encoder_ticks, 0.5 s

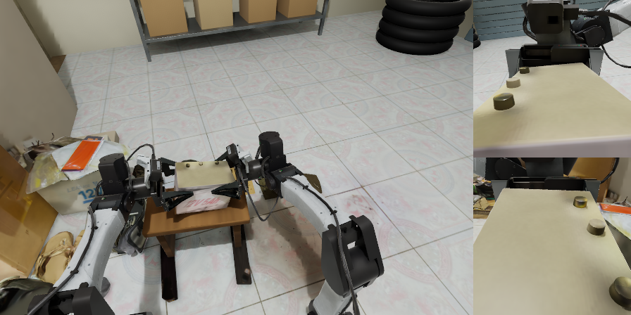R joints 18 94 77 0 -78 -22, 325 29 344, -12 99 -6, 99 12 9, 87. L joints 4 78 66 -11 84 28, 313 105 358, 17 -99 -4, -98 -16 -8, 90. Camera -120 -25 877, 70 -2 -72, -7 -100 -4
2251,3122,2924,2049,1157,1794,87,2094,2936,2800,1923,3003,2362,90

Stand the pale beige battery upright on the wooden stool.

2236,3132,2901,2061,1136,1816,79,2090,2933,2750,1946,2991,2350,79
